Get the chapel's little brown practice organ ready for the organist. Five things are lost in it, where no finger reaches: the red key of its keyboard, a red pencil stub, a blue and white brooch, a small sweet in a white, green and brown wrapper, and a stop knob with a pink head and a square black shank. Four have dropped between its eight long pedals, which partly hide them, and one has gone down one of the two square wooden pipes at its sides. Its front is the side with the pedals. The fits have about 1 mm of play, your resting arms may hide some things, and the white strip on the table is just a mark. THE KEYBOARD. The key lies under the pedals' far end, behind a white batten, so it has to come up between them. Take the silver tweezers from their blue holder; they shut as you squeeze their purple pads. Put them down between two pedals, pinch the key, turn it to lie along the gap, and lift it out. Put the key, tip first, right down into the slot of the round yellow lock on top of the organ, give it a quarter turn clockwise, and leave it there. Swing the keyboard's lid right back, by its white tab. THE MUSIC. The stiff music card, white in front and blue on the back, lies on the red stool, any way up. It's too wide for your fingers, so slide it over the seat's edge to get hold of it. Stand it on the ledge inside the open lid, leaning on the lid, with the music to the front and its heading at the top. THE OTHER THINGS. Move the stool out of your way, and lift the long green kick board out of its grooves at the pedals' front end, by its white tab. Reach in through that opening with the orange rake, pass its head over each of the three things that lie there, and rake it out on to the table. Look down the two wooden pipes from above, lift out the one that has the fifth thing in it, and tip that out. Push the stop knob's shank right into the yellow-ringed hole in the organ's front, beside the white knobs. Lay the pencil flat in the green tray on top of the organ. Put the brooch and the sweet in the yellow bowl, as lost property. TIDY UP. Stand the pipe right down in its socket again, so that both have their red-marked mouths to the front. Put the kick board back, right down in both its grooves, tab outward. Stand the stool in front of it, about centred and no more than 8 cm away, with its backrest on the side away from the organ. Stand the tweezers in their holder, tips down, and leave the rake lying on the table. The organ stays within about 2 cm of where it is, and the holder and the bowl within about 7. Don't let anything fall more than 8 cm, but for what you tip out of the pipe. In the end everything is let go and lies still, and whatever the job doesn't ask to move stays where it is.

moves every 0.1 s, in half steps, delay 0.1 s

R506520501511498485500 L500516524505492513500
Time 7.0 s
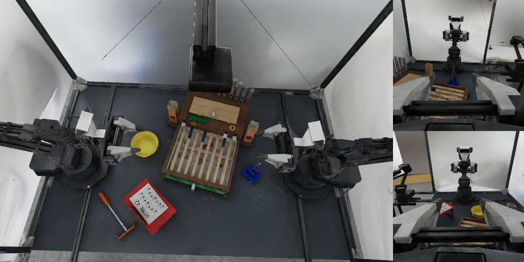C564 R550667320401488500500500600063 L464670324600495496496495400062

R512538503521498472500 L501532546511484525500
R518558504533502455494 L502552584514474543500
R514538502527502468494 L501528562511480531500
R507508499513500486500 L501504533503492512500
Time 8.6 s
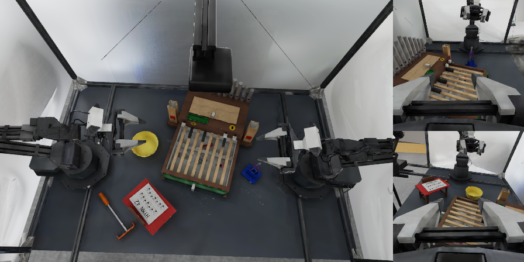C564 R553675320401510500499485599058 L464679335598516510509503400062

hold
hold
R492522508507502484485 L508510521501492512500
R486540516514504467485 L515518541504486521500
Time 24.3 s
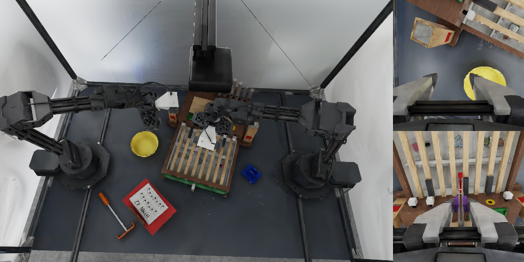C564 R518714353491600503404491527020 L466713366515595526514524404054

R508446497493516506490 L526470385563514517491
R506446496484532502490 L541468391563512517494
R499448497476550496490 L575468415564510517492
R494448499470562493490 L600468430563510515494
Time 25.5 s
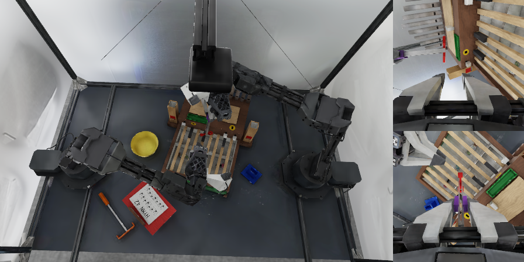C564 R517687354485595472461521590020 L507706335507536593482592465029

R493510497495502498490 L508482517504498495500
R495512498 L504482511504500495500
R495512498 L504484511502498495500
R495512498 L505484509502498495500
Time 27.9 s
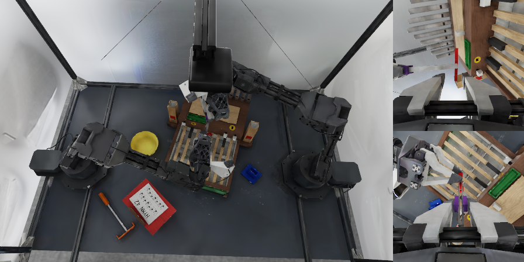C564 R516688353485594469464524590020 L509706346508532595480593470022

L497504501500502504485
hold
hold
hold
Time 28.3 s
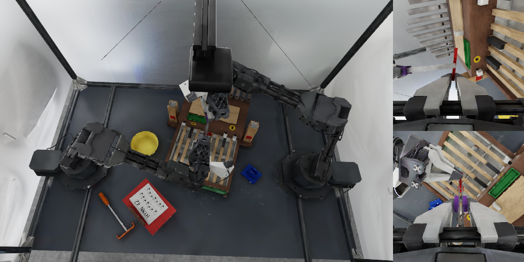C564 R516688354485594469464524590020 L509706346508532595479593471005

R501498498500500500507
hold
hold
hold
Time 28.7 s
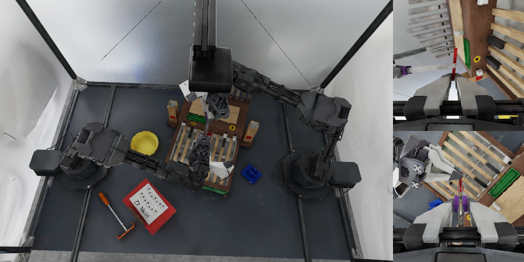C564 R516688354485594469464524590020 L509706346508532595478593471005

hold
R502492501
R502486505
R502484505
R502484505
R502486505
R502486510
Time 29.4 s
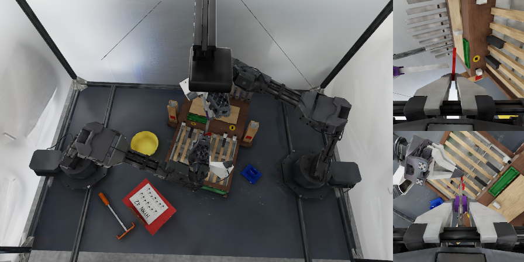C564 R517685354485594469463524590019 L509706346508532594478593470005

R502486510
R502486510
R501492507
R499498506
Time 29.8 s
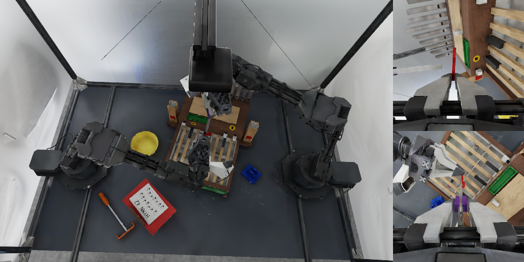C564 R518682354485594469463524590019 L509706346508532594478593470005

R498500505
R498502504
R498502504
R499502506
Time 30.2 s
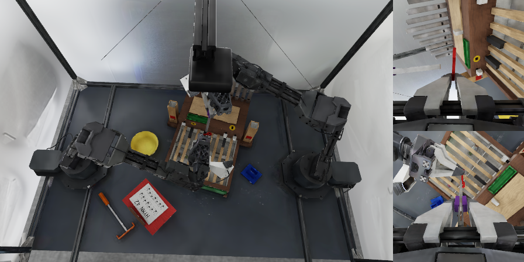C564 R518682354485594469463524590019 L509706346508532594478593470005

R498502504
hold
hold
hold
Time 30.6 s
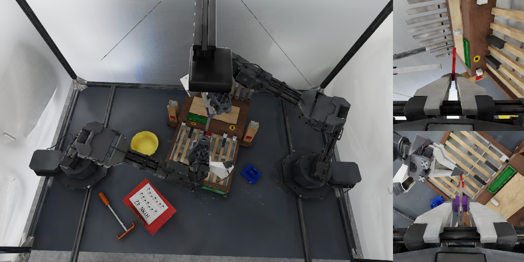C564 R517682355485594469464524590019 L509706346508532594478593470005

R502482505
R507464514
R528482495504494502500
R550514476510490502500
R576540450516484503500
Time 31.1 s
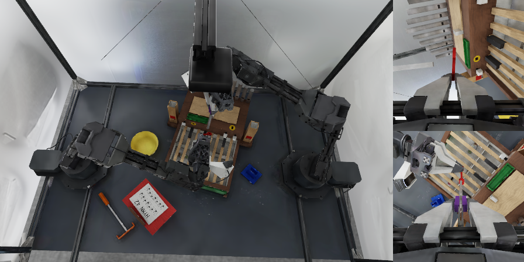C564 R520680356486594469463524590019 L509706346508532595478593471005

R593548432520478504500
R602558422521472503500
R604564423521472503500
R604568428519474502500
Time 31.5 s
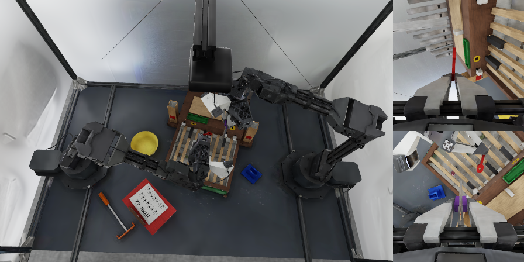C564 R535688345486597478452513587019 L509706346508532595478593471005

R605570426519474502500
R606572427520474500500 L504500491491498481496
R604574428522474501500 L505500483480496461496
R603576429520474500500 L507498475472496444496
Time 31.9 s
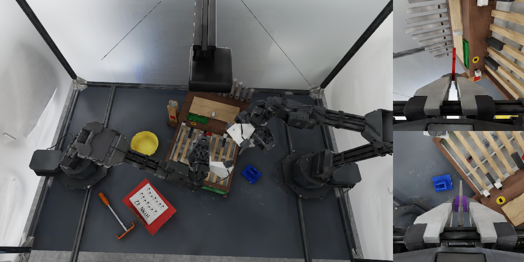C564 R550697334486598486441503581019 L509707346508533594481593469005

R600578432521474498500 L505492469467496435496
R572580455514482497500 L504496465466496433496
R543584477509488495500 L504498460466496433496
R519562495504496495500 L505498459465498435496
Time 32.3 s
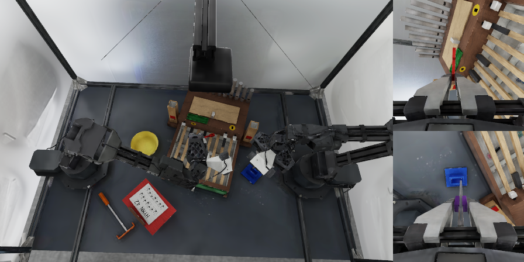C564 R566709322484599495430492571019 L511706342520545587524584451005

R511536500502498495500 L506498461465498435496
R510520498501498494500 L506498461465498435496
R509518500501498494500 L506498461465498435496
R510518498501498494500 L504498465471500441496
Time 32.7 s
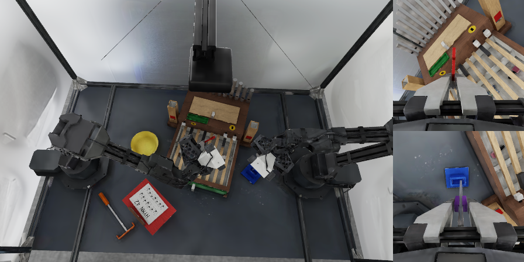C564 R567713322484599496430491571019 L513706337537550578557554438004

R510518498501498494500 L501498468476500450496
R506512501502498495500 L500500476486502472496
R504508500 L498502484496504489496
R503504499 L497504492
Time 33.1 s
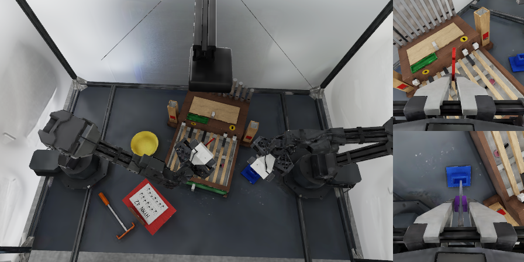C564 R568715321486599496429493570019 L514705333550548572570528434004

L495502491
L495502491
L495504491
L497502492
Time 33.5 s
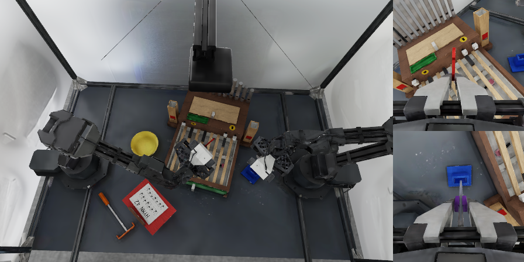C564 R568716321487599497429493570019 L513706333550548572569528433004

L497500497
hold
hold
hold
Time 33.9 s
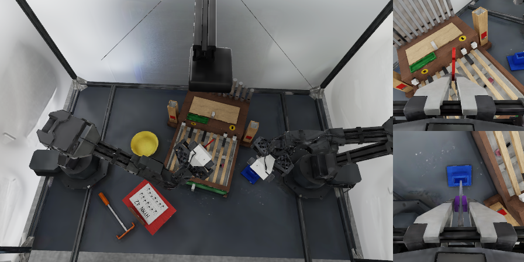C564 R568716321487599497429493570019 L513706332551548572569528433004

hold
R497506501499500497500
R496514500498500495500
R494524499499500493500
R491526500500500491500
R491532500500500489500
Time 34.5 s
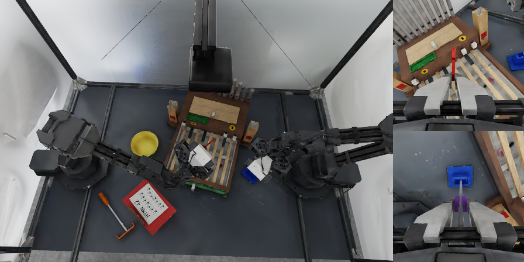C564 R567719321490599496429496570019 L513706332551548572569528433004

R491532500500500491500
R493528501499500493500
R494524499499500493500
R496518500
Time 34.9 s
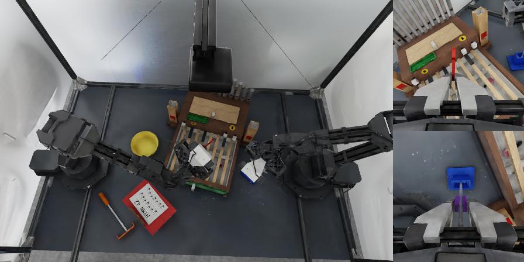C564 R566724321496600496429500570019 L513706332551548572569528433004

R497516501500500496500
R496514500
R497516501500500496500
R497516501
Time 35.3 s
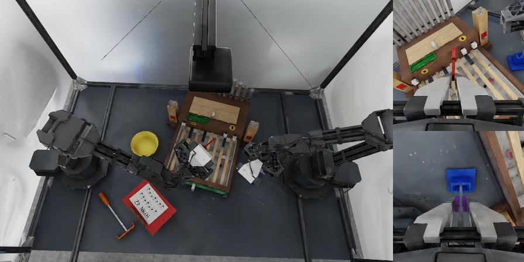C564 R565727321499600496429502570019 L513706332551548572569528433004

R498510499
R497504501
hold
hold
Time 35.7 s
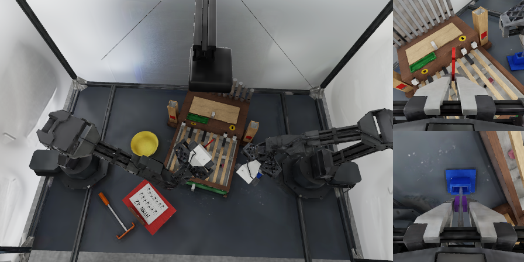C564 R565729321500600496429503570019 L513706332551548572569528433004

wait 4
R500498500500500500528
R502498501501500498528
R498474499500500509517
R498450499501500518500
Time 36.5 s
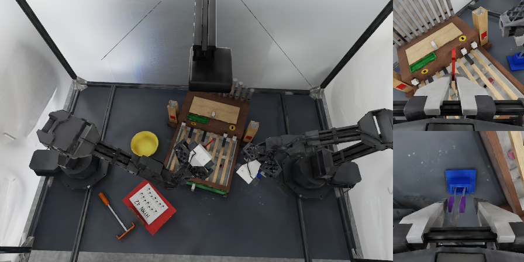C564 R565729321500600496429503570045 L513706332551548572569528433004

R496416500500500511500
R498396499500500500500
R496398500499500493500
R494408499500500491500
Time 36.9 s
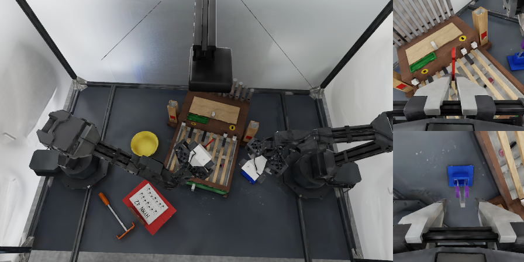C564 R566718321496600496429500570046 L513706332551548572569528433004

R476436509493500506500
R458456521488498523500
R432464540479498543494
R413460549473496556494
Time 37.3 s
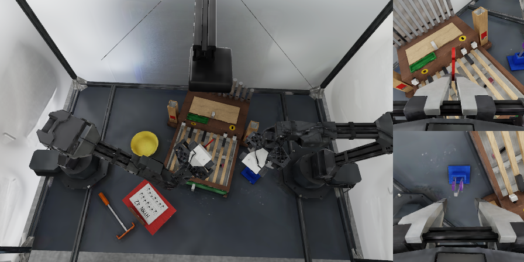C564 R562706323493599490427501568045 L513706332551548572569528433004

R403456558469498565491
R400456559468498567494
R398456558467500566492
R399454556465498565495
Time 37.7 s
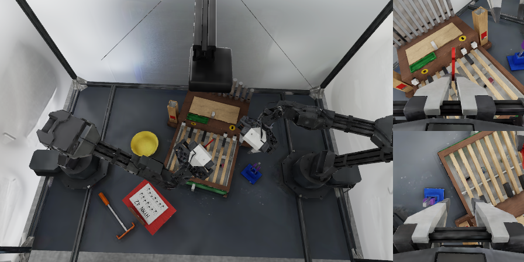C564 R547701332459587472425485565035 L513706332551548572569528433004

R402456553466498564494
R403456551466500562500
R419476526476502540500
R434494502486502522500
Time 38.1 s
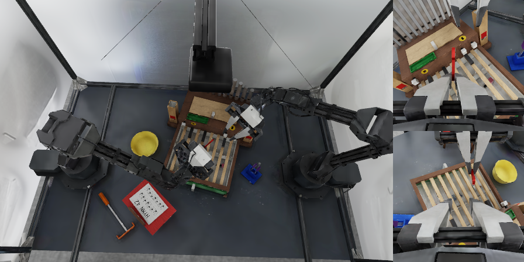C564 R531696341433561457431472566029 L513706332551548572569528433004

R460496491495500511500
R477492492497500507500
R488486497
R492484499
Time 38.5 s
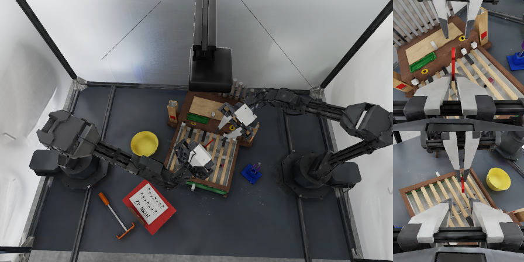C564 R525697341430555455433471568029 L513706332551548572569528433004

R495486498
R495486498
R496488498
R496490498
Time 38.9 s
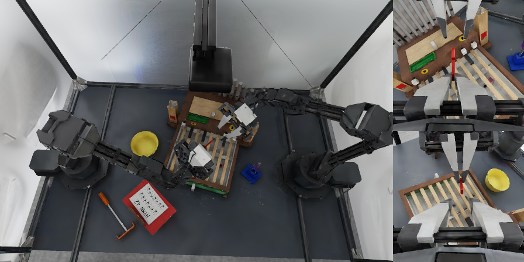C564 R525697341429554455434470569029 L513706332551548572569528433004

R498492499
R499496497
hold
hold
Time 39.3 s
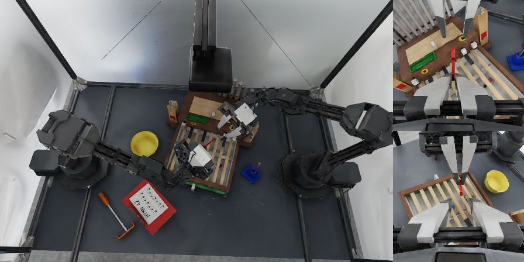C564 R525696341429554455434470569029 L513706332551548572569528433004

hold
R490504493501498498500
R479510484503494497500
R474518480502494495500
R476524485501496494500
R480522491
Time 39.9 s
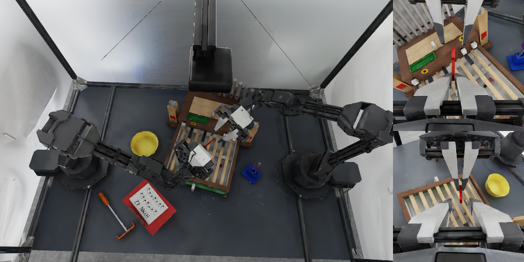C564 R521696338430555453431469566029 L513706332551548572569528433004

R484522493
R489516495
R494512499
R497508503
